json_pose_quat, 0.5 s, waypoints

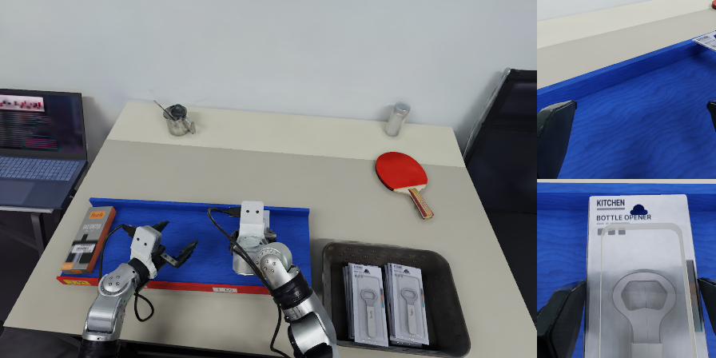R 391 12 109, 69 3 -73, 6 -100 2, 68. L 362 180 127, 86 -44 -24, -46 -88 -4, 80. Camera 23 -37 774, 63 4 -78, 9 -100 3
{"right": {"position": [0.391, 0.012, 0.109], "rotation": [0.002, -0.929, -0.031, -0.369], "gripper": 0.068}, "left": {"position": [0.362, 0.180, 0.127], "rotation": [0.133, 0.760, -0.200, 0.604], "gripper": 0.080}}

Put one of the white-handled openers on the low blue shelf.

{"right": {"position": [0.393, 0.011, 0.079], "rotation": [-0.006, -0.930, -0.011, -0.366], "gripper": 0.064}}
